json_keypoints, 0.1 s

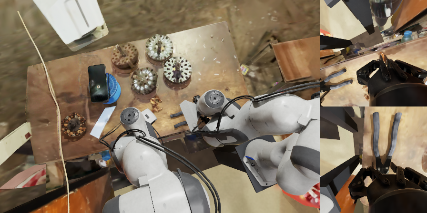R 307 -73 11, 0 0 -100, 100 -3 0, 65. L 311 236 15, -18 1 -98, 48 88 -7, 12. Camera 241 167 1133, 15 -6 -99, -39 -92 0
{"right": {"points": [306.7, -72.5, 131.3, 264.1, -71.6, 11.3, 349.3, -74.2, 11.3]}, "left": {"points": [332.1, 233.9, 133.0, 318.3, 249.7, 13.8, 303.0, 221.4, 16.2]}}

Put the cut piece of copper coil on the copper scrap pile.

{"right": {"points": [306.7, -72.6, 131.6, 264.4, -71.7, 11.6, 349.0, -74.3, 11.6]}, "left": {"points": [332.1, 233.6, 133.0, 315.4, 243.9, 14.2, 305.9, 226.4, 15.7]}}
